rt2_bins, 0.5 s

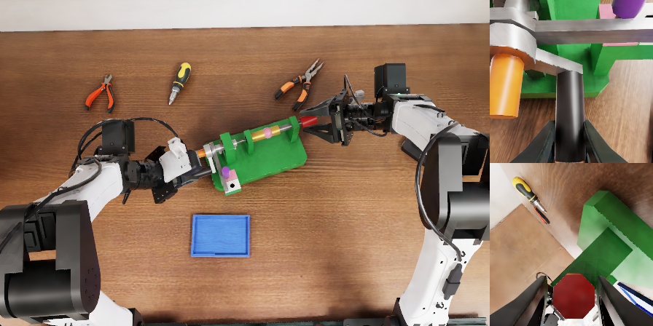R 443 -108 84, 17 88 -43, -68 -21 -70, 37. L 332 146 54, 22 -69 -69, -96 -29 -1, 19. Camera 39 34 883, 36 0 -93, -2 -100 -1

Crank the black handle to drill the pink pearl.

0 128 128 128 128 128 128 154 146 129 124 128 128 128 241
